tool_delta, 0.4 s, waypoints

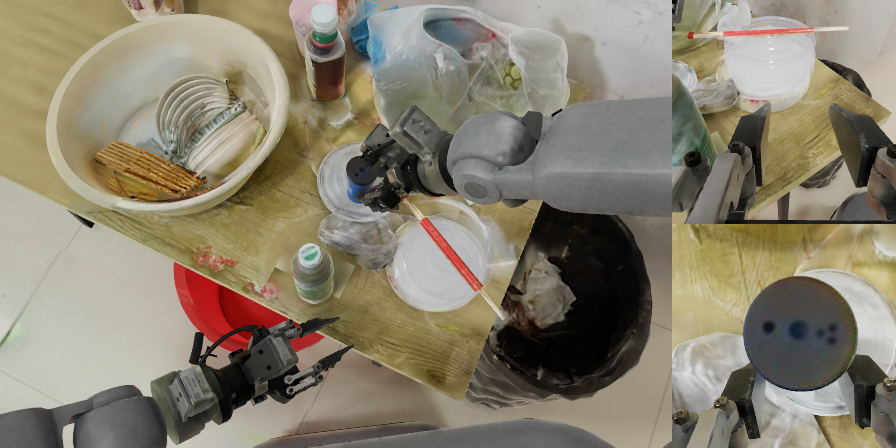R 45 883 379, -43 87 25, 51 1 86, 45. L 5 824 140, 80 41 44, 48 0 -87, 39. Camera 962, 0 94 34, 100 0 0

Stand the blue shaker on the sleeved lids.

R507520514493500510455 L500500500500500500501
